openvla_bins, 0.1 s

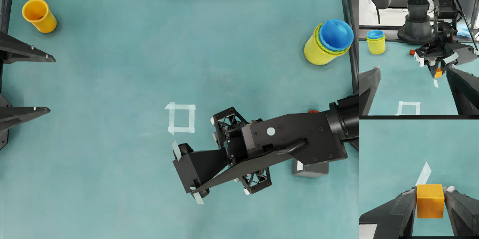R 111 71 607, 1 20 98, -41 -89 19, 24. L -182 -48 393, 100 1 8, 1 97 -25, 67. Camera 668, 1 -21 -98

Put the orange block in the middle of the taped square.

120 122 130 128 130 137 0 128 128 128 128 128 128 255
